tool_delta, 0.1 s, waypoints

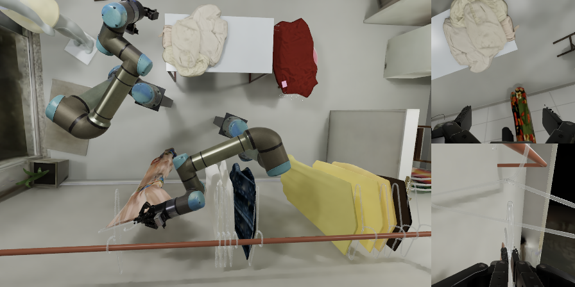R -259 971 -478, -89 26 -38, -39 0 92, 7. L -213 1125 475, 20 86 47, -93 1 38, 88. Camera 1910, 9 99 -14, 100 -9 0

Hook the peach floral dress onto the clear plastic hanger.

R511489531486500504493
